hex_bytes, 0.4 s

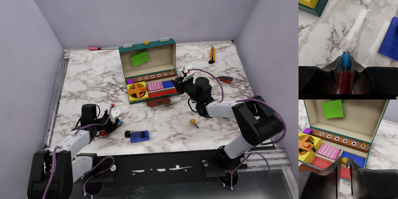R 124 762 529, -55 16 82, 83 0 56, 17. L -172 867 339, 68 56 47, 56 0 -83, 19. Camera 890, -1 88 48, 100 2 0

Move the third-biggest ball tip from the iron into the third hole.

800800800800800800FFF7FA7F67F58127F7804875
